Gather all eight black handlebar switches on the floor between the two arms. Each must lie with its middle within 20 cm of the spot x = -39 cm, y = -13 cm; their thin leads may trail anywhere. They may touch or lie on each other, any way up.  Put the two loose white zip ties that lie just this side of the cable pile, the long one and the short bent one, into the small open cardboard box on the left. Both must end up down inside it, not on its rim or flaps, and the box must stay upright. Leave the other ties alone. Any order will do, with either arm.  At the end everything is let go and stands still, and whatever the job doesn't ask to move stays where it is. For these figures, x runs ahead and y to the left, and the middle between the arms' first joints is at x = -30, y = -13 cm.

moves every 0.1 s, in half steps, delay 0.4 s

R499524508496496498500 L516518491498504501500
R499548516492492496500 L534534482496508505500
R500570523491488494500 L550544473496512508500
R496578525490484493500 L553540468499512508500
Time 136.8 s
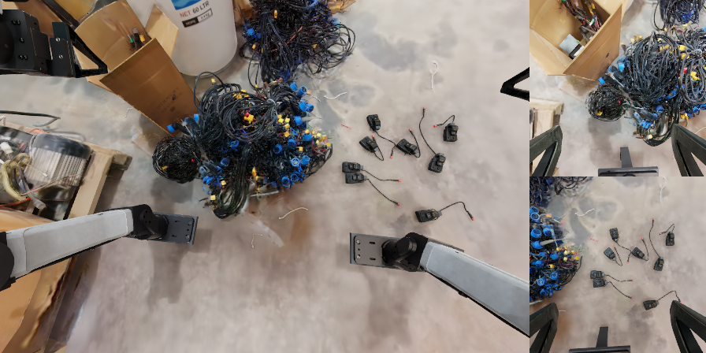C576 R600562296508587548599497488098 L416563315506589545600498491098

R496580525487484492500 L549542466500508507493
R496580525487482492500 L549546469500508507493
R496582528487482492500 L547546470499506508492
R496582528487482492500 L547546470499506508495
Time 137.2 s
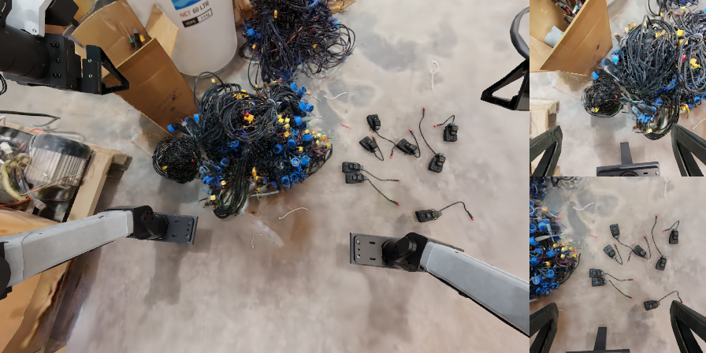C576 R600570298507589545600497491098 L423571312507592539599499483098

R496582528487482492494 L546546471500506507493
R498582527487482492494 L546546471500506507495
R496582525487480492494 L548546471500506507494
R496582525487480492500 L548546471499506506495
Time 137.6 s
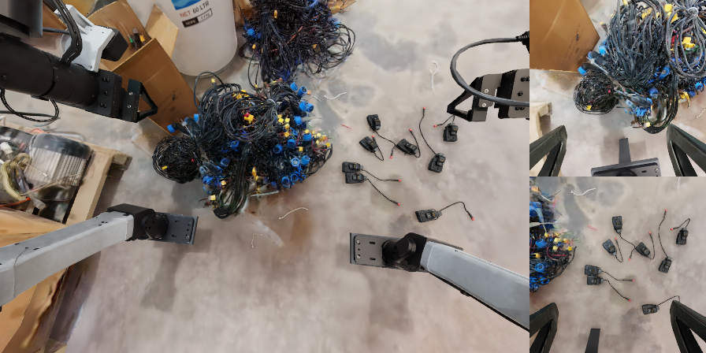C576 R599586303506592538600494500098 L434582306507594535596504472088

R495584524487480492494 L547546473499506506493
R495584524487480492500 L548546474499504506495
R495584524488480494495 L549548476499506506494
R495584526488480494500 L551552475496506505500
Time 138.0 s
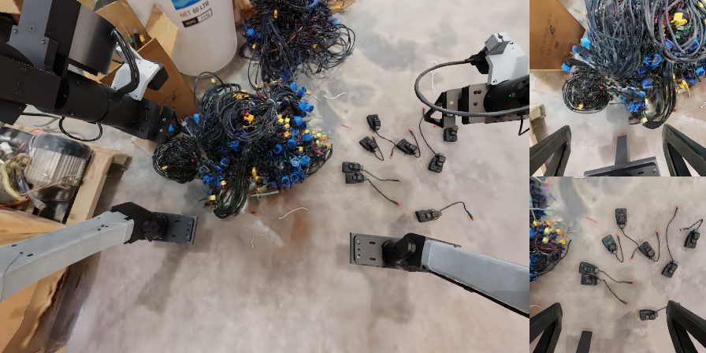C576 R600598307505594533599492508091 L442590301505595532593507464081

R494584525486480495495 L550556473496506505494
R494584525486478495500 L550556473496506505495
R495584524486478495494 L550556473496506505493
R494586522486478495500 L551556475495506506495
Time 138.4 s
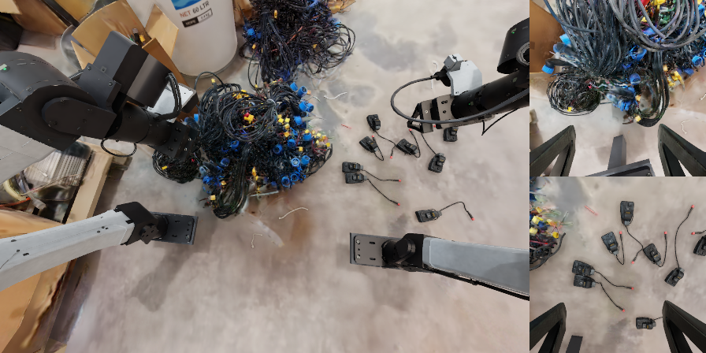C576 R599612311504596527598491517084 L451599296505596529590509456074

R492586523486480495495 L552556473495508506494
R492586523488480497500 L551556472495508506495
R495582526488480497495 L551556472496510505493
R497578532490478497500 L551558472496510505495
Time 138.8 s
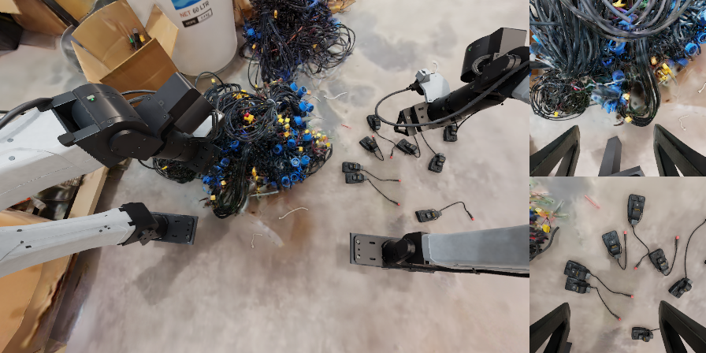C576 R599625315503598520596492526077 L461609290504597525585510449066

R497572542493478498495 L551558472494510505494
R497568550495478496500 L550558470494510505500
R495568551496478498500 L552558469494510505494
R496572548496478498500 L554558465492512503495
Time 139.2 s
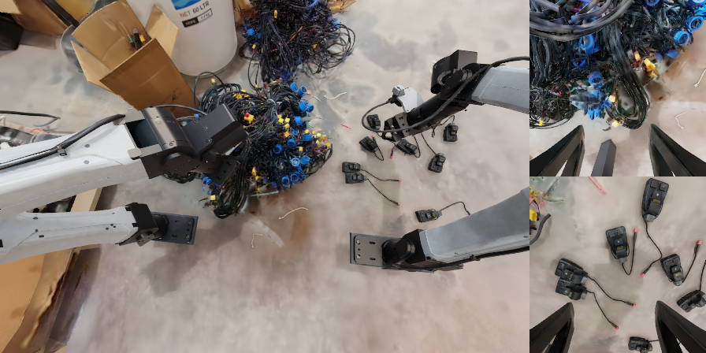C576 R599641317502599510593495535071 L470619286503598522580511441058

R496572545496478498500 L557558465491512502493
R496572545496478498500 L559554466491512502495
R495562544496480498500 L565550467490512500494
R495552541499482498500 L574546469492512496495
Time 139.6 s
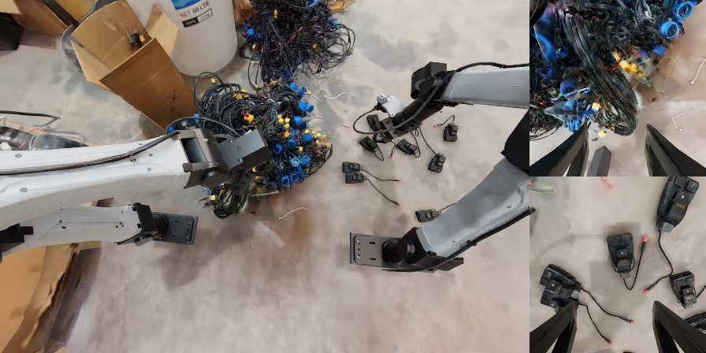C576 R598655321500600504590498544067 L479629281500598519575512434050

R497528532502486499500 L581542472492512493493
R496512525503490498500 L579544469492514496495
R497500522503492498500 L579546469492514496495
R497500520503494498500 L580548467491514494500
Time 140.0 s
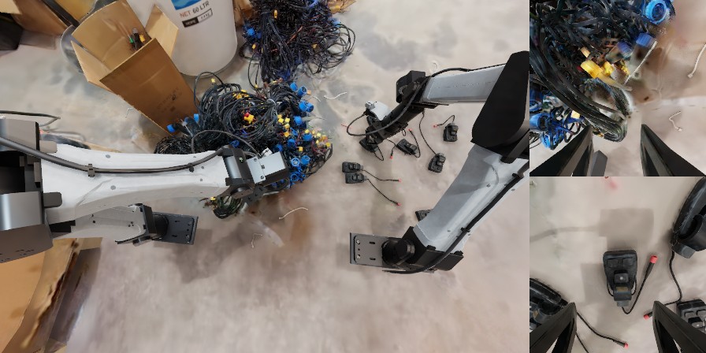C576 R598667325500600498586501551067 L485640275497599514568513428042

R496502518503496498500 L579548469491516494500
R496502515 L578548467489516496500
R496502511 L578548464489518496500
R498500507 L577546465491518494500
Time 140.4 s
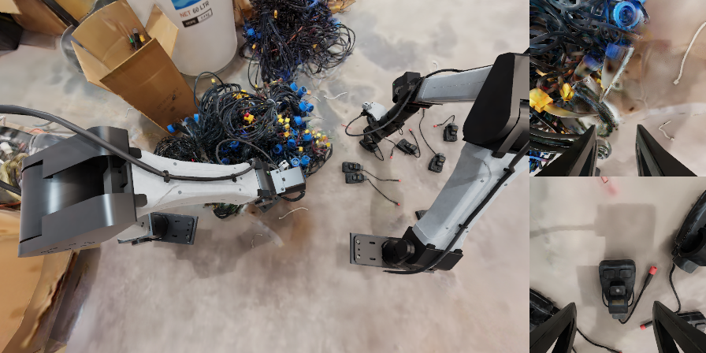C576 R599669327500600498584501554067 L495650271496599511562511422035

L560530473492514493500
L553524478494512495500
L551522482494512495500
L553524481494512495500
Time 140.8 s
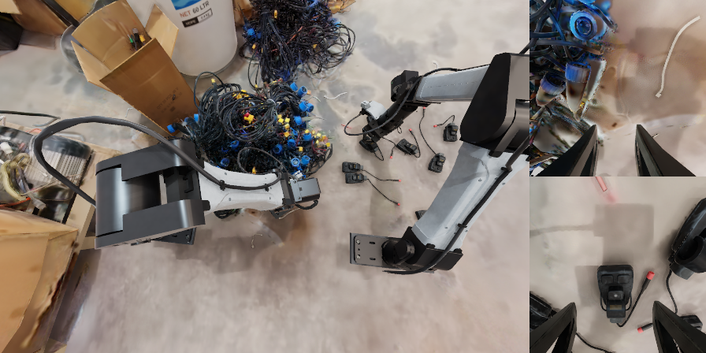C576 R598670328500600499583500555067 L504659266496600507556508418035

L542522479494512495500
L535512484495508496500
L535508487496508495500
L536508488496506495500
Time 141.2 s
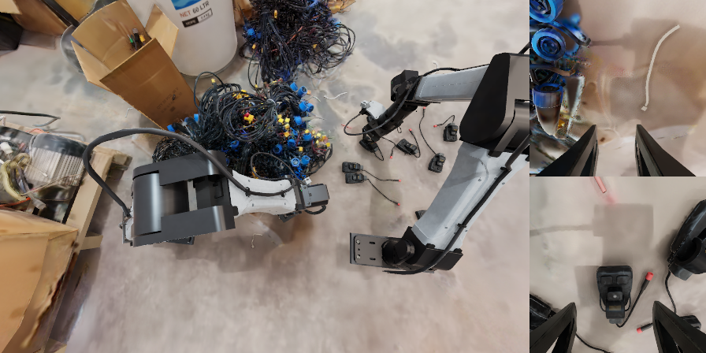C576 R598670328501600499583500555067 L510665263496600505552506415035

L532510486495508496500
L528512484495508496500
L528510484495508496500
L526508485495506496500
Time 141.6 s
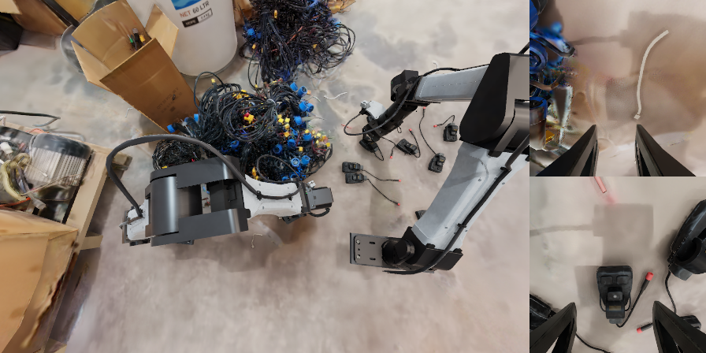C576 R598670328501600499583500555067 L513668262497600503549505413035

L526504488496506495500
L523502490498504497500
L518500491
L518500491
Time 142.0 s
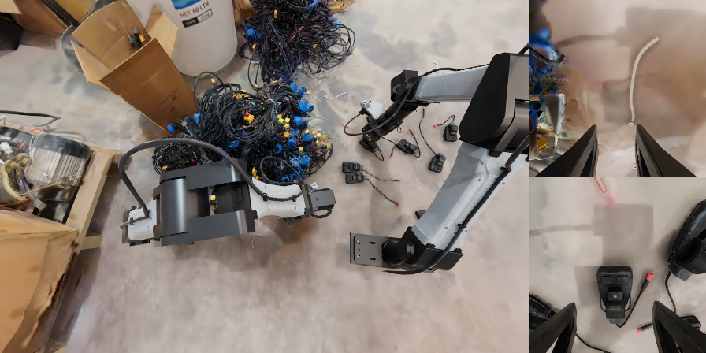C576 R598670328501600499583500555067 L515670261497600502547504412035

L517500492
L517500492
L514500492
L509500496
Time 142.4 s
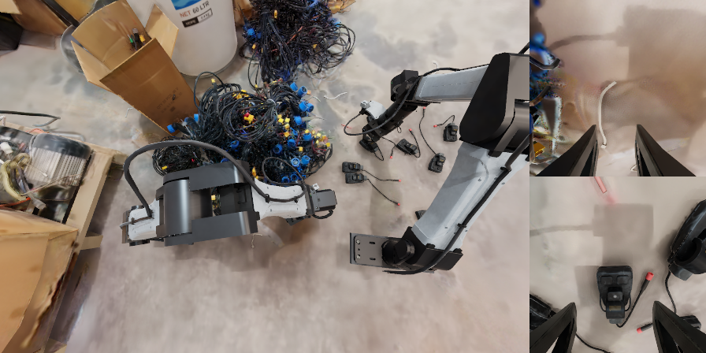C576 R598670328501600499583500555067 L516670260497600502547503412035

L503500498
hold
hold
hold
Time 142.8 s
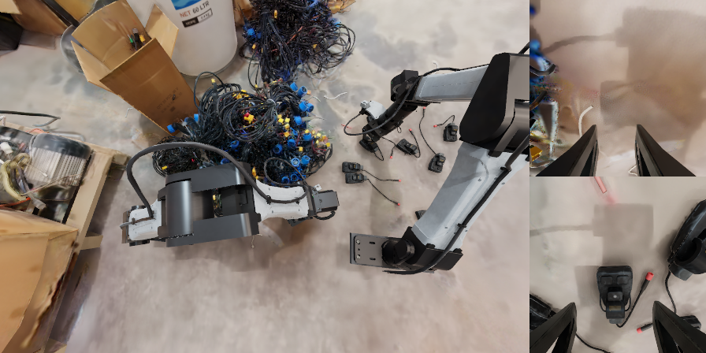C576 R598670328501600499583500555067 L518670260498600502546502411035

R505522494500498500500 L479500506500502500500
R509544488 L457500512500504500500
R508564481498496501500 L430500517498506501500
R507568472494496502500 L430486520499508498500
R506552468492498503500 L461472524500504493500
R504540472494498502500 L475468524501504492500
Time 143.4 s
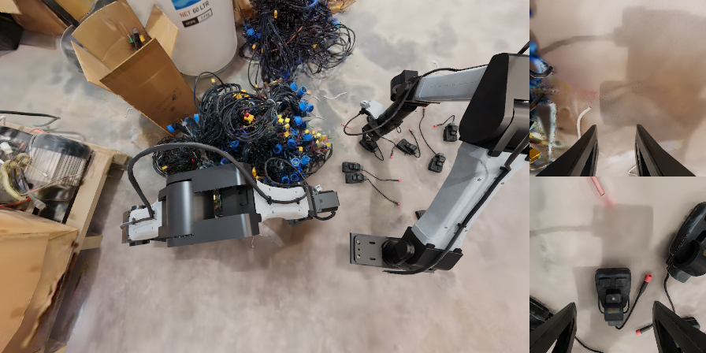C576 R598672330501600501583498556067 L516672259497600501544502410035

R506530478 L474474519501504492500
R506528478 L470476517501504494500
R505528474493502500500 L473478518501502494500
R506520475493502500500 L486478515502502493500
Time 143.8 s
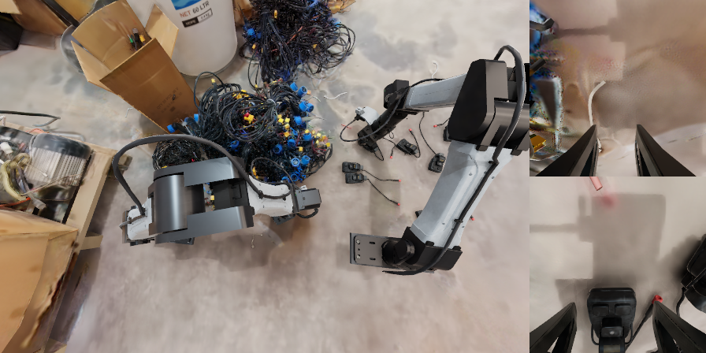C576 R598680329501600501582499558067 L506673261495600500541502409035

R507514480 L490478513502500493500
R506508485 L490478513502500493500
R506506485 L486478515502500493500
R506506485 L485478516502500493500
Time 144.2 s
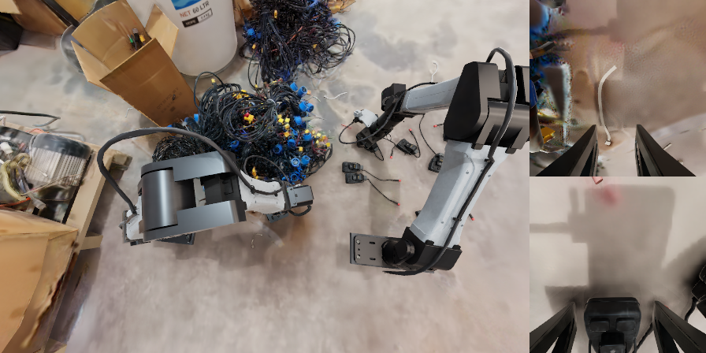C576 R598683329501600500581499558067 L501673262495600500539502408035

R506506485 L485478516502500493500
R506506485 L491478514502498493500
R505506486 L497478512502498493500
R505506486 L501478512502498493500
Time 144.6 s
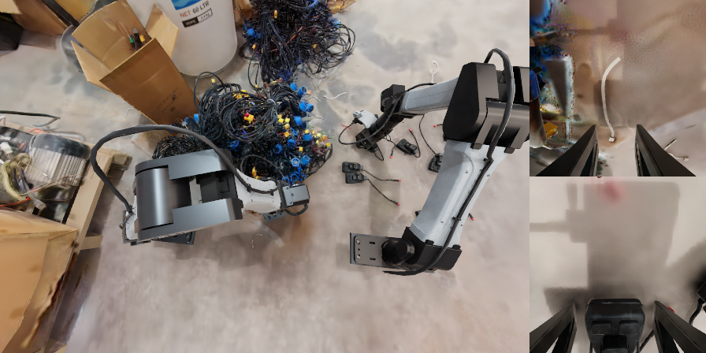C576 R598683328501600500581499558067 L498673262495600500537502407035

R505506486 L501478512502498493500
R505506486498502501460 L501480512502496493500
R505506486498502501460 L501480512502496493500
R499506486496500501460 L504484509501498494500
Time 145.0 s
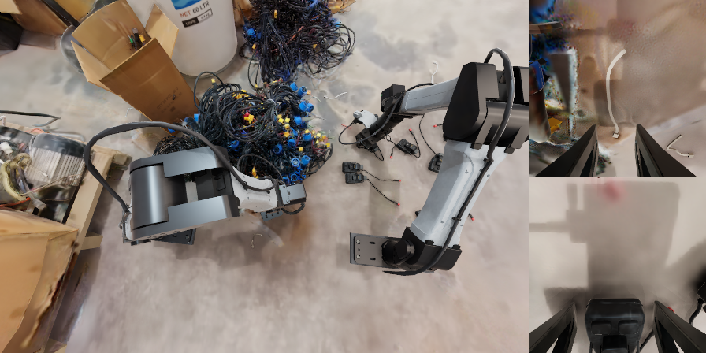C576 R598683328501600500581499558067 L497673263495600500537501407035

R496506488496500501460 L501490504
R498506487496500501460
R496506488496500501460
R496506488
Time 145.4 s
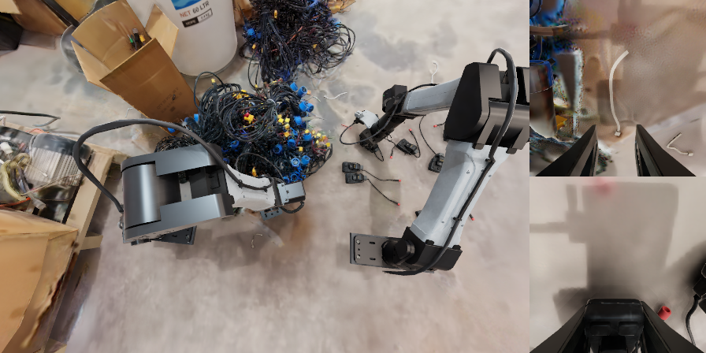C576 R599684328501600501582499557041 L497671264497600500537501407035

R496506488
R497506490
R497506490
R497506490
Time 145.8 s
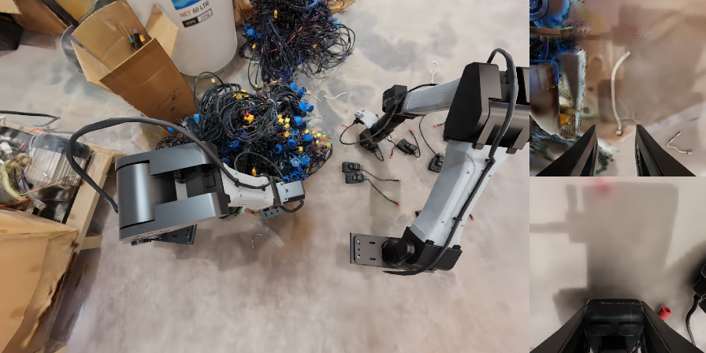C576 R599684328501600501582499557041 L497670264498600500538501407035

R497506490
R497506490
R497506490
R497506490 L501506502
R497506490 L501512502
R497506490 L501518502500498500500
R497506490 L499524498
R497506490 L493530498
R497506490 L489536496500496507500
R497506490 L486542495499496508500
R497506490 L485544496499496508500
R497506490 L488542497499496508500
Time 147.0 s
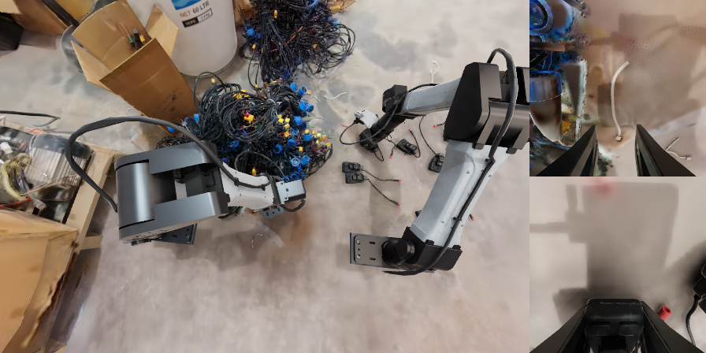C576 R599684328501600501582499557041 L500670265502600501538500407035

R497506490 L488540497499496508500
R497506490 L490540497499496508500
R497506490 L494540499500494507500
R497506490 L497536500499494506500
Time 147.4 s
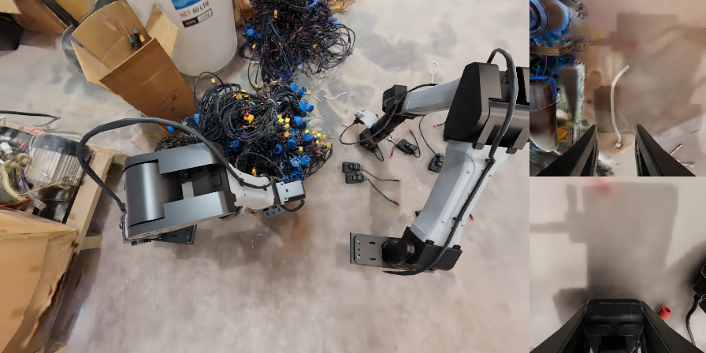C576 R599684328501600501582499557041 L500673265502600501538500407035

R497506490 L500534500501494504500
R497506490 L502534499
R497506490 L500536500501496504500
R497506490 L497538500499496506500
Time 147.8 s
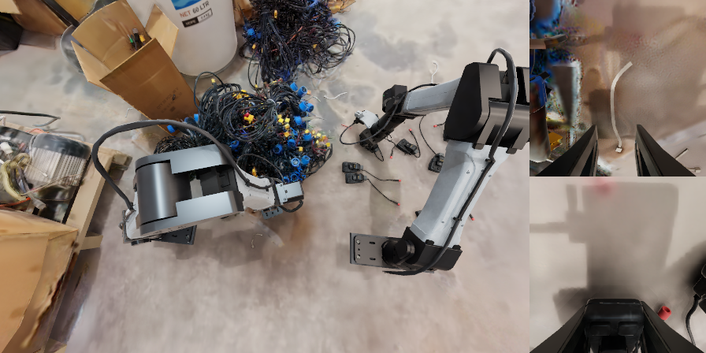C576 R599684328501600501582499557041 L498676265500600501538500407035

R497506490 L500538500499496506500
R497506490 L500538500
R497506490 L500538500
R497506490 L497538500
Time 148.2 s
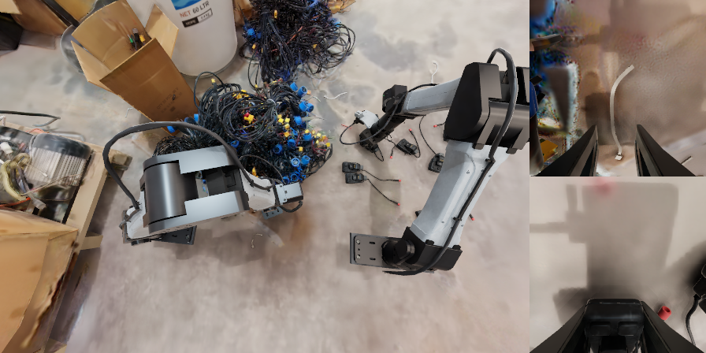C576 R599684328501600501582499557041 L498678265500600501538500408035

R497506490 L497540500
R497506490 L497540500
R497506490 L499540498
R497506490 L500500500500500500500
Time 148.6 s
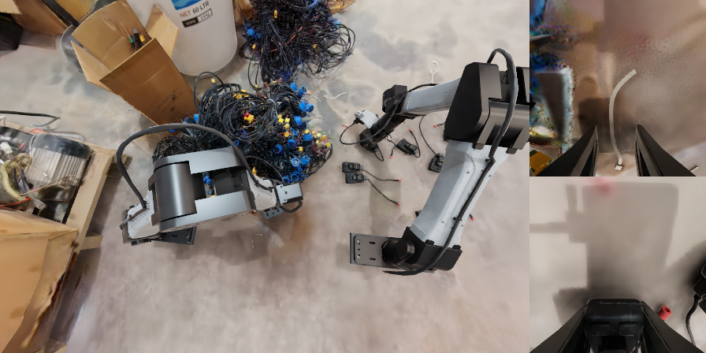C576 R599684328501600501582499557041 L499681265500600500538501408035

R497506490
R497506490
R497506490
R497506490 L499504498
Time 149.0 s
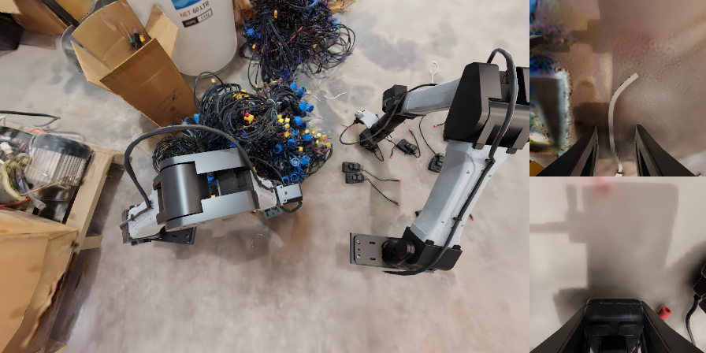C576 R599684328501600501582499557041 L499683265500600501539501408035

R497506490 L500508500
R497506490 L500506500500500500466
R497506490 L500506500500500500466
R497506490 L496506498498500501489
R497506490 L496506498500500503494
R497506490 L496506498500500503494
R497506490 L496506498500500503494
R497506490 L496506498
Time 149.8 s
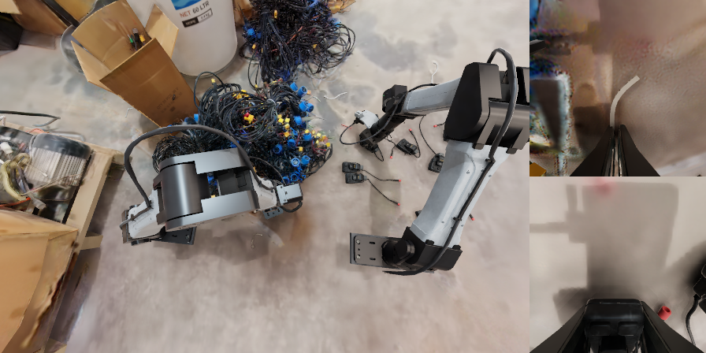C576 R599684328501600501582499557041 L499683265501600501539500408007

R497506490 L497506500
R497506490 L497506500
R497506490 L497506500
R497506490 L497506500
R497506490 L499506498
R497506490 L499506498
R497506490 L499506498
R497506490 L497506500
R497506490 L497506500
R496480488 L497480500
R496456488 L497454500
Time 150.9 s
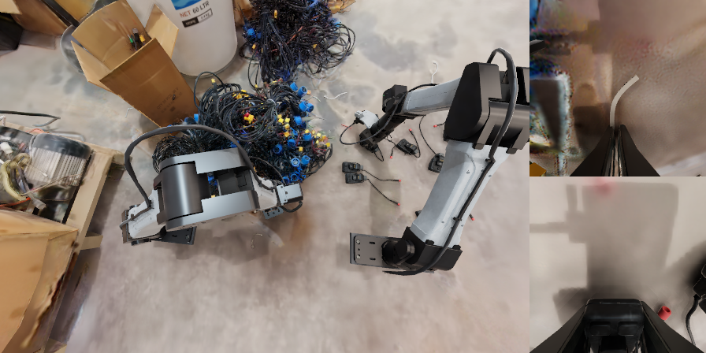C576 R599684328501600501582499557041 L499683265500600501539500408007

R490430483 L501428502
R486406491503498500490 L515402504501500492494
R479388506512496499490 L522388509505500486494
R473382510518494497490 L514388509503500488494
R463390497516492498490 L498396511504498492494
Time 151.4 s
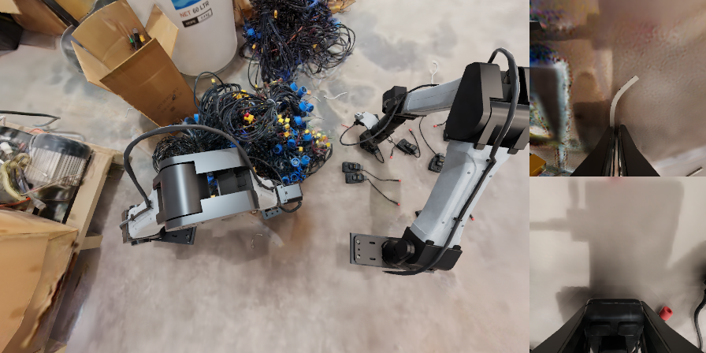C576 R599683324500600496582502557041 L496682264496600499539501408007

R454402485512490499490 L492400516504498492494
R450408480509492498490 L485402524504498492494
R450408480510492500490 L479404528507498492494
R449414478512494499490 L472408533507498492494
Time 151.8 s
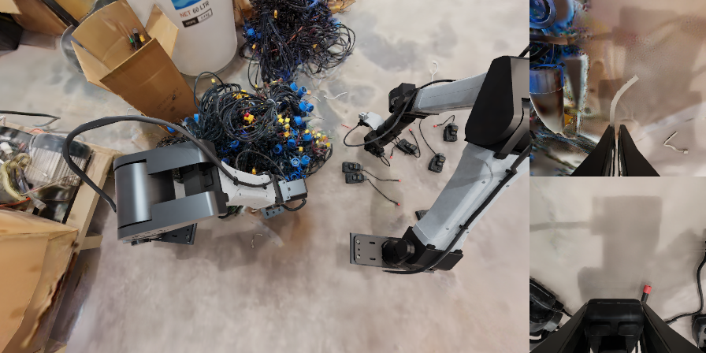C576 R597670318500600496581502558041 L498665265498600500539501408007

R445422473512494499490 L470410533510500493494
R441438464510492500490 L466412535510500493494
R439450458510492500490 L465412536510500493494
R439462455510492500490 L463414537510500493494
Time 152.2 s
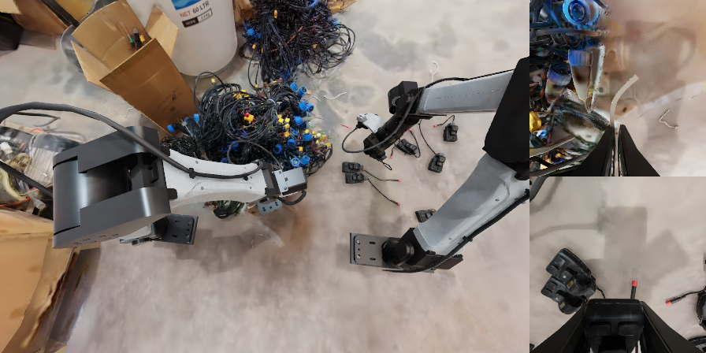C576 R591661311500600495579503562041 L496653268499600500541501409007

R438468457510494500490 L464414539511500494494
R437470462513494500490 L469414538512502493494
R437472462513494500490 L474410542513502490494
R437472462513494500490 L482402546515500486494
